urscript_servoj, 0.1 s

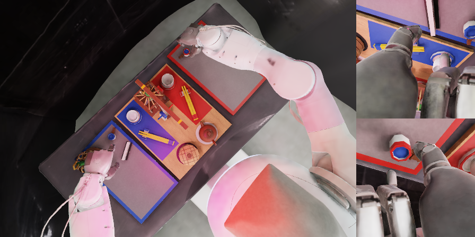R joints 95 -24 -47 42 -64 6 1, 642 -267 71, 1 -1 -100, -99 14 -1, 44, tips -51 -67 200, -48 -121 201, -25 -78 96, -5 -80 91, 13 -87 81. L joints 127 -43 -73 84 -80 -13 21, 498 288 151, 0 0 -100, 90 -44 0, 45, tips -50 68 198, -49 122 198, -27 76 99, -5 79 94, 13 84 84. Camera 381 40 1010, 6 -6 -100, -69 -73 0
servoj([1.6599, -0.4206, -0.8228, 0.7333, -1.1218, 0.1074, 0.0123]) # right
rq_move(136) # right
set_thumb([-0.051, -0.067, 0.200]) # right
set_index([-0.048, -0.121, 0.201]) # right
set_middle([-0.025, -0.078, 0.096]) # right
set_ring([-0.005, -0.080, 0.091]) # right
set_little([0.013, -0.087, 0.081]) # right
servoj([2.2222, -0.7524, -1.2710, 1.4637, -1.3981, -0.2270, 0.3648]) # left
rq_move(133) # left
set_thumb([-0.050, 0.068, 0.198]) # left
set_index([-0.049, 0.122, 0.198]) # left
set_middle([-0.027, 0.076, 0.099]) # left
set_ring([-0.005, 0.079, 0.094]) # left
set_little([0.013, 0.084, 0.084]) # left

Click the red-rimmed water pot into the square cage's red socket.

servoj([1.6335, -0.4043, -0.8210, 0.6877, -1.1197, 0.1072, 0.0424]) # right
rq_move(129) # right
set_index([-0.048, -0.121, 0.200]) # right
rq_move(126) # left
set_thumb([-0.050, 0.069, 0.198]) # left
